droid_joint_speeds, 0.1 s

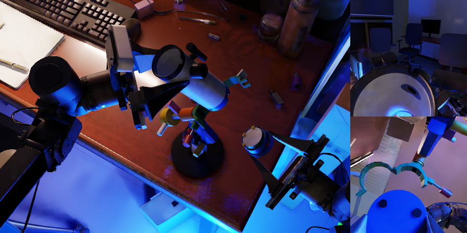R joints 8 61 19 45 -41 158, 302 -149 211, 66 75 2, -69 62 -38, 56. L joints -21 86 73 25 53 -9, 355 15 388, 26 -96 10, -97 -26 3, 56. Camera 2 -4 879, 48 4 -88, 2 -100 -3

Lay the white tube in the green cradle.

[0.00, 0.00, 0.00, 0.00, 0.00, 0.00, 0.82, -0.06, 0.41, -0.19, 1.16, 0.30, -0.80, 0.82]
